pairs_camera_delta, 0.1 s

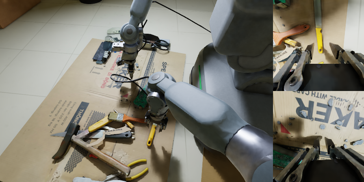R -30 -87 956, 1 61 79, 0 -79 61, 17. L 81 173 710, 0 62 79, 92 31 -25, 47. Camera 729, 0 -61 -79

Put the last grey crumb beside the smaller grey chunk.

R: position x=-6 y=+5 z=-4 rotation rx=+0.3 ry=-0.1 rz=+0.3 grip=-1 | L: position x=+0 y=+0 z=+0 grip=-1
